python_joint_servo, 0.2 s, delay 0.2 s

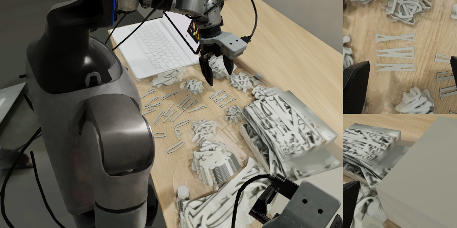R joints 8 -25 -55 -33 19 51 67, 231 -282 171, 88 37 -31, 37 -93 -6, 82. L joints -87 53 -85 21 -41 30 -58, 348 104 83, 7 -41 -91, -98 -17 1, 63. Camera -63 -392 622, 33 60 -73, 88 -48 0
right.servo_j([0.143, -0.437, -0.962, -0.577, 0.335, 0.895, 1.172])
right.gripper.move(0.082)
left.servo_j([-1.510, 0.929, -1.480, 0.374, -0.718, 0.526, -1.020])
left.gripper.move(0.063)

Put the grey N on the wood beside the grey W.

left.servo_j([-1.526, 0.936, -1.473, 0.381, -0.714, 0.520, -1.029])
